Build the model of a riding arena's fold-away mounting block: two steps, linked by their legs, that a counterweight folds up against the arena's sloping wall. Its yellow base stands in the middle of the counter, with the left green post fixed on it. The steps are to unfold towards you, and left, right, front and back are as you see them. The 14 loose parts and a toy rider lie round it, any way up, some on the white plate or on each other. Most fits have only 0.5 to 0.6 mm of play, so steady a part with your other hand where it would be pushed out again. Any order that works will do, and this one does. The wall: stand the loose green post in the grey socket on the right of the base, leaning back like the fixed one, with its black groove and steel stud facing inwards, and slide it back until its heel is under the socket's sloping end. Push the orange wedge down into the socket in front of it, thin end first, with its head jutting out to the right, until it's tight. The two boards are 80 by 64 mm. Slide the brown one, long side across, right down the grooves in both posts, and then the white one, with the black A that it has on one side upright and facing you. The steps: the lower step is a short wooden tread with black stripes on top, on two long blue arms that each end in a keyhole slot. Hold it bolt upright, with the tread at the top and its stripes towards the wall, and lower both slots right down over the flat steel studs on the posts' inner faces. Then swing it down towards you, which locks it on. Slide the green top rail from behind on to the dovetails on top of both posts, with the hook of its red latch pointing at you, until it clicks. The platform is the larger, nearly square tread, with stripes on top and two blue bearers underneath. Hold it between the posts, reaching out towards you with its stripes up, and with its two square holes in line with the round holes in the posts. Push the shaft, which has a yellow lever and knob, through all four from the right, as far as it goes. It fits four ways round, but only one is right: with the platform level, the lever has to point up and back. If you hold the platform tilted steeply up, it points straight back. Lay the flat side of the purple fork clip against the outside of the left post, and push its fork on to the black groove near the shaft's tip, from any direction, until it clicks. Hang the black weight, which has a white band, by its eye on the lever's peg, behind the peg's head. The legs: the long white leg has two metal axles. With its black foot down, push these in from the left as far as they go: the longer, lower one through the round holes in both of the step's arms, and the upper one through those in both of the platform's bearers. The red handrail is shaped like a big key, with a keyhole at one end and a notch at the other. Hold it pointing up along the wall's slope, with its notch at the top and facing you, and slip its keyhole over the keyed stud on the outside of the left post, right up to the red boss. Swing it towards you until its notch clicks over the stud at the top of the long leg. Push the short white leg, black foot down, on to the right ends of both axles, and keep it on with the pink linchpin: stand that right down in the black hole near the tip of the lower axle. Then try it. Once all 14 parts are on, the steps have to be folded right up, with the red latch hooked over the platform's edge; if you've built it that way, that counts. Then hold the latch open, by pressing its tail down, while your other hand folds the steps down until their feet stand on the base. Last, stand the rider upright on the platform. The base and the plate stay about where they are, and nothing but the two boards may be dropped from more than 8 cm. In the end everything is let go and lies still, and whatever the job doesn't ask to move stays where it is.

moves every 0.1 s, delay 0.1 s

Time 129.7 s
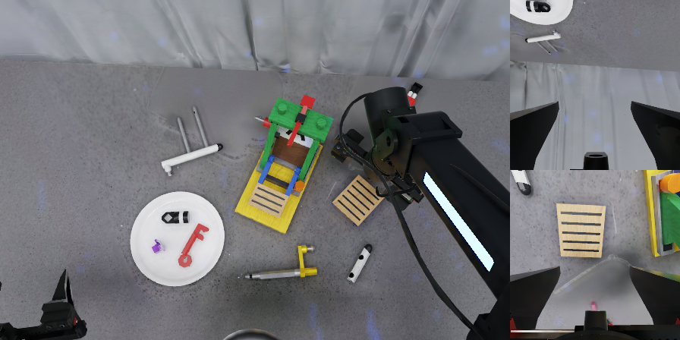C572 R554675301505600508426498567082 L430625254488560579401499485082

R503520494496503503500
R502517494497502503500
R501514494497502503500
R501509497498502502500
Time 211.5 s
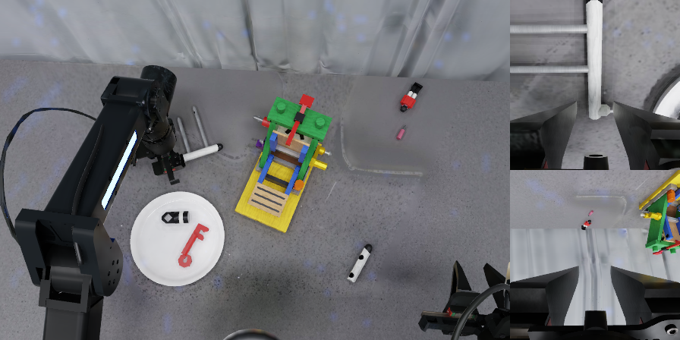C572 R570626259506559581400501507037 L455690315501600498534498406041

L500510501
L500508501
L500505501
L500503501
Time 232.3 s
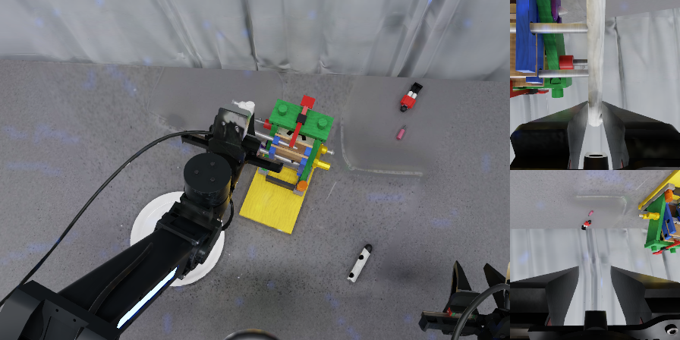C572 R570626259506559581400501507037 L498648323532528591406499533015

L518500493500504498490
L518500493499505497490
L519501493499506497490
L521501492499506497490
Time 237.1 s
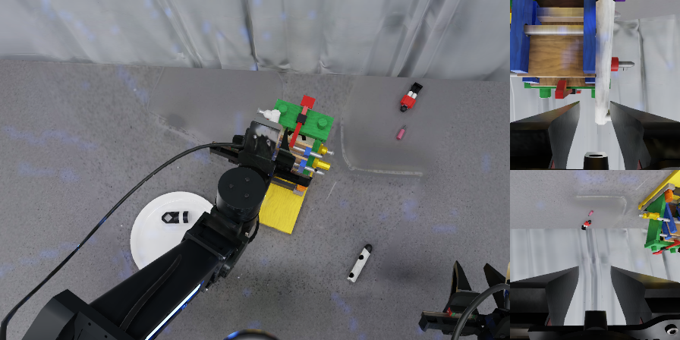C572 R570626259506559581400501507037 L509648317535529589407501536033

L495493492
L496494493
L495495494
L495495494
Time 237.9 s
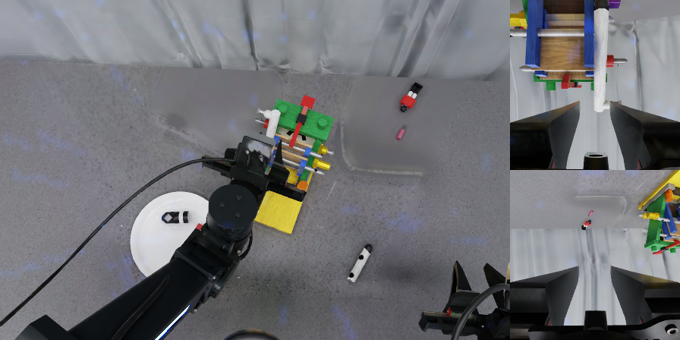C572 R570626259506559581400501507037 L507646312535529589407501536033

L498497501
L498498501
L498498501
L498498500
L499498500
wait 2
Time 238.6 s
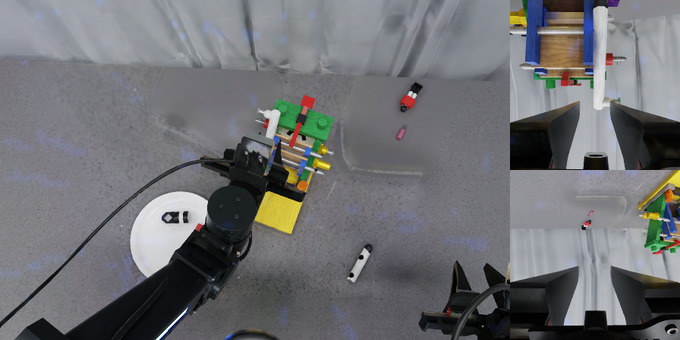C572 R570626259506559581400501507037 L507646312535528589407501536033

hold
L494506507495500505505
L487512514489500510505
L478529508481501516500
L472543497475502519500
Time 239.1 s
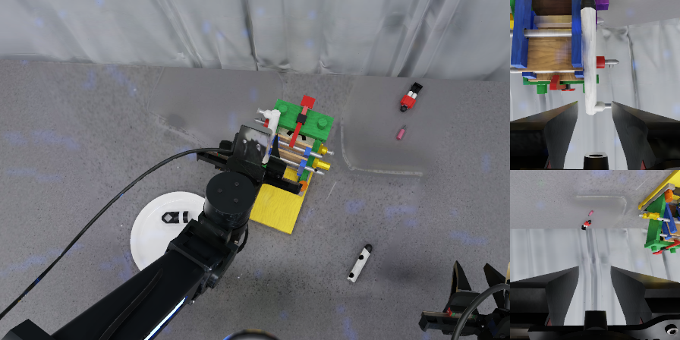C572 R570626259506559581400501507037 L502649316530540586406496534038

L468555480469503520500
L464558470467503519500
L462554459466503517500
L461548452466503516500
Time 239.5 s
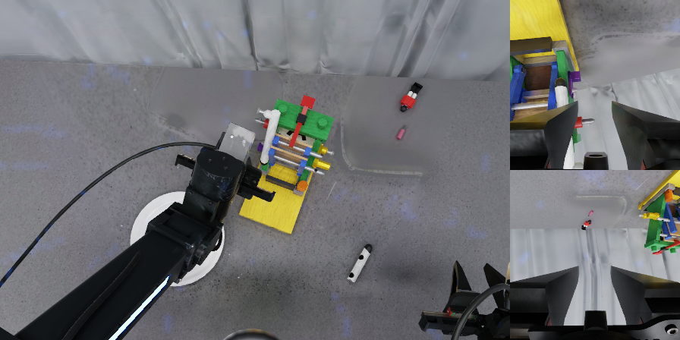C572 R570626259506559581400501507037 L489668306519576562408490539038

L461539445466503514500
L461532442466503513500
L464521443468502510500
L468514444470502509500
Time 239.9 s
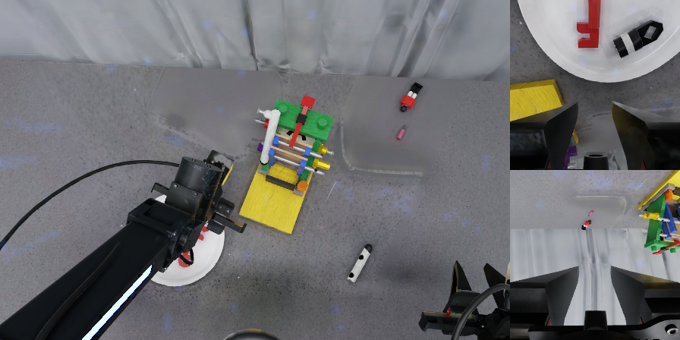C572 R570626259506559581400501507037 L475680286506596526410494544038

L475509452474501506500
L480506460478501505500
L489511475486501502500
L495518485492501501500
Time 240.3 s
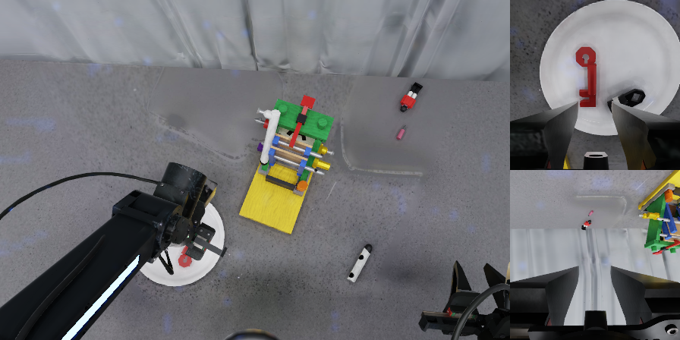C572 R570626259506559581400501507037 L467682273500600502411499545038

L499514492496501500500
L500507495
L500502496
L500502495
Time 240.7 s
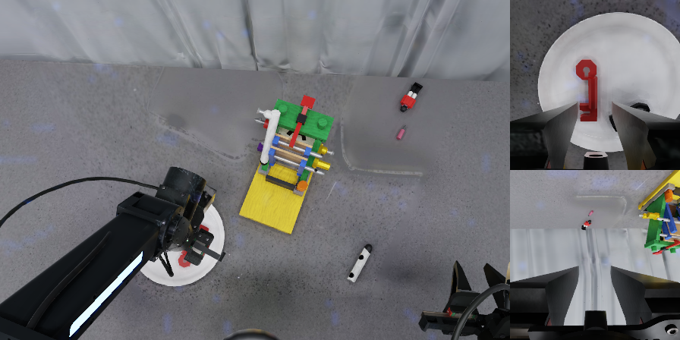C572 R570626259506559581400501507037 L467685272500600500411500545038

L500502495
L500502495
L500502496
L500502496
L500501498
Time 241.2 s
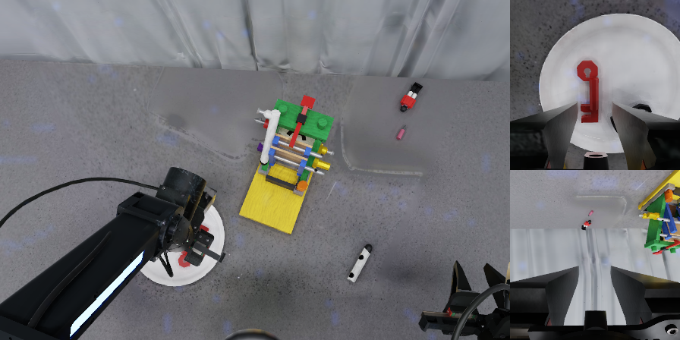C572 R570626259506559581400501507037 L467686271500600499411501545038

hold
hold
hold
hold
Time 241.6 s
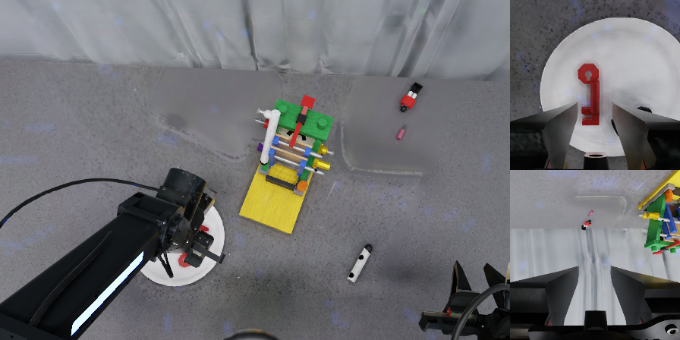C572 R570626259506559581400501507037 L467686271500600498411501545038

L501505501
L501510500
L501511501
L501510501
L502507501
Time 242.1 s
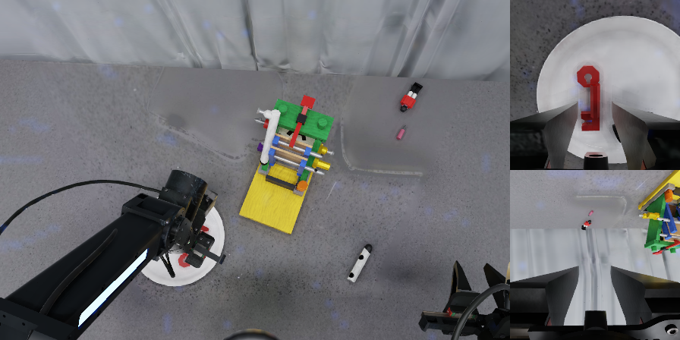C572 R570626259506559581400501507037 L467689270500600498411501545038

L501507501
L501507501
L500508500
L500506500
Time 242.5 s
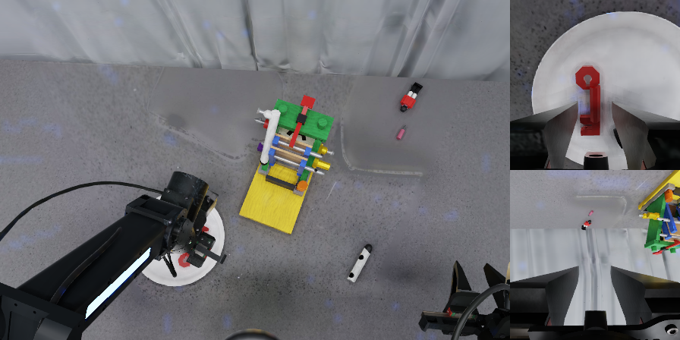C572 R570626259506559581400501507037 L467692271500600498411501545038

L501504500
hold
hold
hold
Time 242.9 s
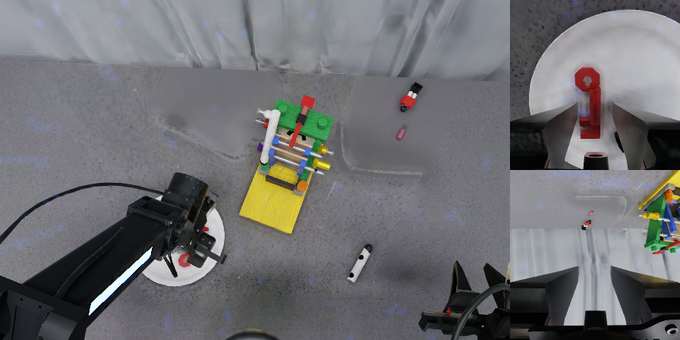C572 R570626259506559581400501507037 L467693271500600498411501545038

hold
L500500500500499500462
L500500500500499500462
L500500500500500500476
L500500500500500500490
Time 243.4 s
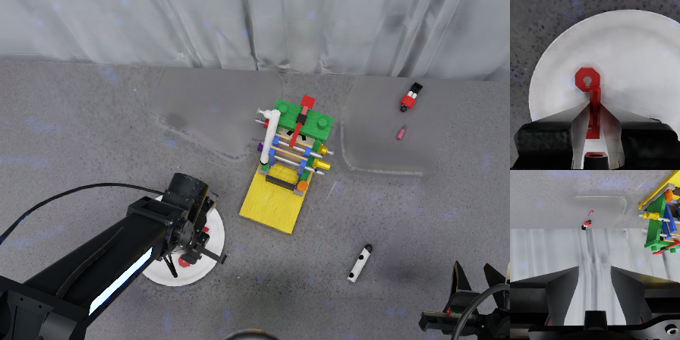C572 R570626259506559581400501507037 L467693271500600498411501545011

L500500500500500500490
L500500500500500500490
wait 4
R500500500500500500485 L500487500
R500500500500500500485 L501473500501501499490
R500500500500500500491 L509471504503510496490
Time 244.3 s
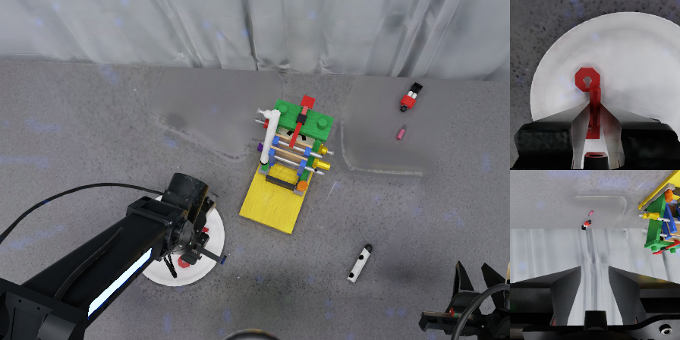C572 R570626259506559581400501507024 L467689270500600498411501545011

L518478508506518492490
L527488509509529489490
L533490513512535487490
L536490516516538487490
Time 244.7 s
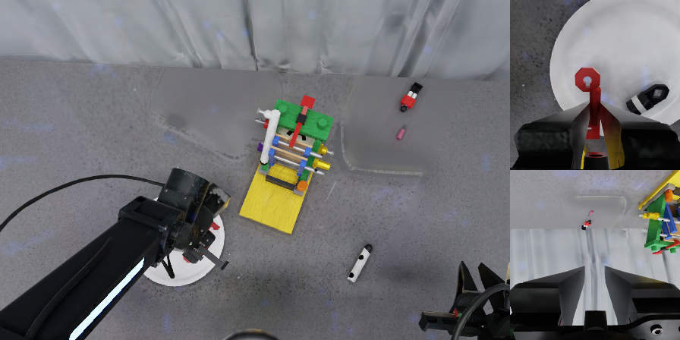C572 R570626259506559581400501507023 L477684274515599507433505574011

L537489516518539488490
L537488515519539489490
L536487515520539489490
L535486514522538489490
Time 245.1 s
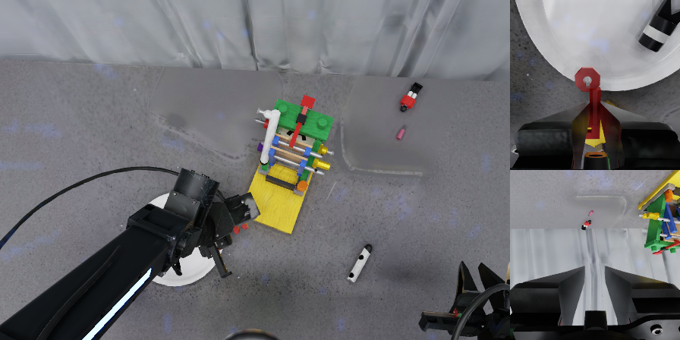C572 R570626259506559581400501507023 L488681279531594515468495595011

L535485513524537490490
L535484513526536491490
L535483512526536491490
L533483510527535492490
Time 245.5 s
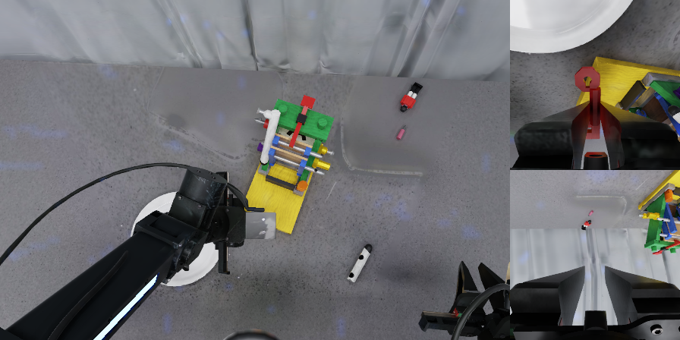C572 R570626259506559581400501507023 L500677283550583524509468594011

L532484508528534493490
R493505508499498502500 L532483508530532493490
R486511515498496504500 L531483506531532493490
R477518522496494507500 L529483504532531493490
